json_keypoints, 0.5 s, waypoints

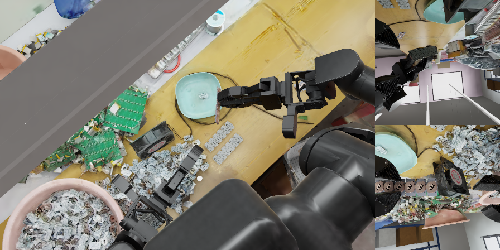R 292 -298 145, 64 66 -39, 43 11 90, 16. L 233 -140 174, 20 -98 -3, -9 -5 99, 42. Camera 119 -2 1168, 18 -17 -97, -68 -73 0
{"right": {"points": [215.4, -378.1, 192.2, 284.3, -300.5, 129.4, 299.7, -296.4, 161.6]}, "left": {"points": [209.1, -22.4, 177.6, 230.0, -141.5, 205.0, 235.5, -138.5, 143.2]}}

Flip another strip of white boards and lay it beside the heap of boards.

{"right": {"points": [206.9, -325.3, 178.1, 268.3, -222.2, 163.7, 268.6, -222.4, 192.6]}, "left": {"points": [205.0, -19.3, 180.5, 233.9, -135.8, 211.9, 233.9, -135.7, 148.9]}}
